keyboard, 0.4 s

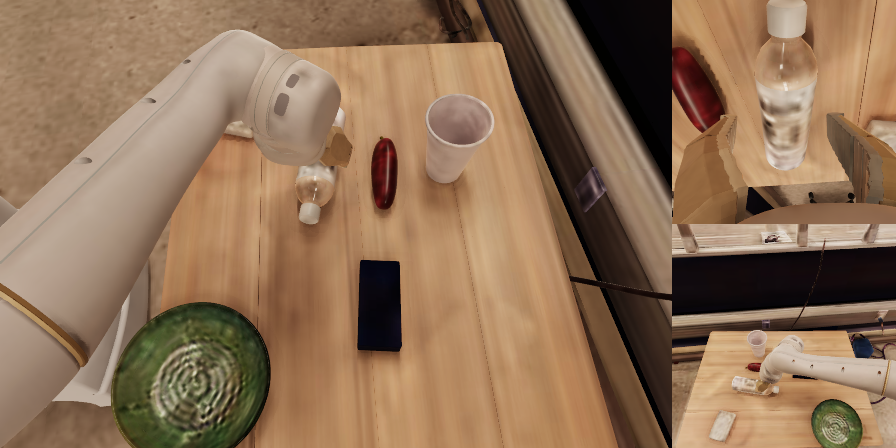R -37 586 422, 6 93 37, -99 1 14, 101. Camera 680, -1 89 46, 100 1 0

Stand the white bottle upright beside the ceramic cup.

> d2 f40 w16 x1
